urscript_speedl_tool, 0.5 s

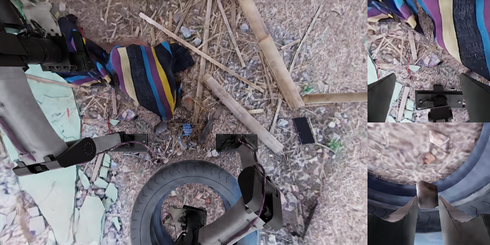R 83 660 -372, 2 99 -13, 15 12 98, 28. L -347 446 224, -1 87 49, 100 1 1, 87. Camera 854, 1 100 7, 100 -1 0

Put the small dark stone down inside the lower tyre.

speedl(in_tool([-0.026, -0.080, 0.122, 0.00, -0.04, -0.47]), a=5) # right
rq_move(225) # right
speedl(in_tool([0.000, 0.000, 0.000, 0.00, 0.00, 0.00]), a=5) # left
rq_move(0) # left
